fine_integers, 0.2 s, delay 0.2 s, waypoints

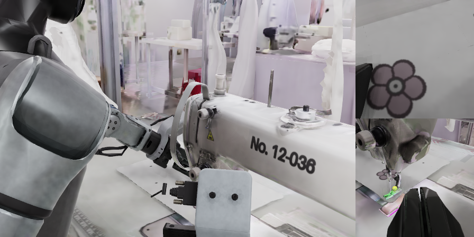R 185 -148 107, 72 70 -6, 70 -72 -1, 0. L 362 155 12, 78 -28 -56, -34 -94 1, 82. Camera -81 -429 345, 54 79 -29, 83 -56 0
18462,-14800,10713,-18302,-7314,-17167,0,36174,15504,1165,26022,-4490,13716,8180

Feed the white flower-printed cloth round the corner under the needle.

18413,-14828,10762,-18280,-7368,-17181,0,35876,15910,25,26480,-4234,13225,8180
